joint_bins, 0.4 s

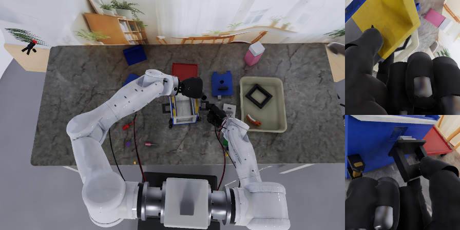R joints -93 -76 78 -97 67 40 -35, 477 -119 79, 87 49 3, 2 -11 99, 10, tips -2 -135 206, 2 -144 193, -25 -123 111, 3 -113 108, 6 -116 93. L joints 28 -59 -15 -82 82 -36 19, 481 -46 208, 2 -16 -99, 13 -98 16, 8, tips 25 146 191, 31 157 180, -4 137 98, 19 125 96, 23 129 78. Camera -14 32 1277, 34 2 -94, 4 -100 0

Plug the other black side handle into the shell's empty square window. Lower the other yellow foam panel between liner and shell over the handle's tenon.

131 128 125 128 137 131 118 0 128 128 128 128 128 128 128 128 128 128 128 128 128 128 128 128 128 128 128 128 128 128 0 128 128 128 128 128 128 128 128 128 128 128 128 128 128 128
